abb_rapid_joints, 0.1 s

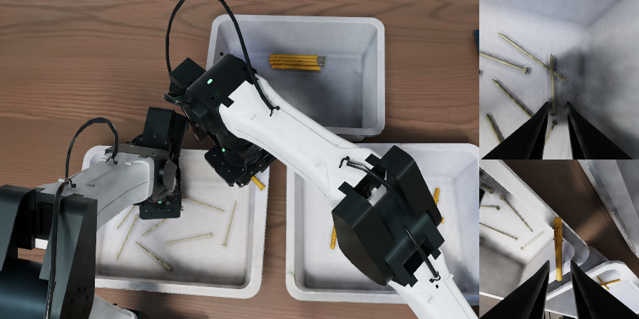R joints 51 136 125 -84 0 6, 283 87 102, -6 -8 -100, 70 -72 1, 29. L joints -8 94 39 -27 -12 -103, 266 251 22, 17 19 -97, 97 11 20, 25. Camera -5 10 873, 37 12 -92, 8 -99 -10
T_ROB_R: MoveAbsJ [50.7,135.9,124.7,-84.2,-0.1,5.6], vmax, fine, tool0;
T_ROB_R: g_MoveTo 29.1;
T_ROB_L: MoveAbsJ [-8.2,93.6,39.0,-26.6,-12.1,-103.1], vmax, fine, tool0;
T_ROB_L: g_MoveTo 25.5;

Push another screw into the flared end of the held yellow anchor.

T_ROB_R: MoveAbsJ [50.7,135.8,124.5,-84.1,-0.1,5.6], vmax, fine, tool0;
T_ROB_R: g_MoveTo 29.7;
T_ROB_L: MoveAbsJ [-8.2,93.9,37.9,-26.2,-12.8,-103.3], vmax, fine, tool0;
T_ROB_L: g_MoveTo 25.4;
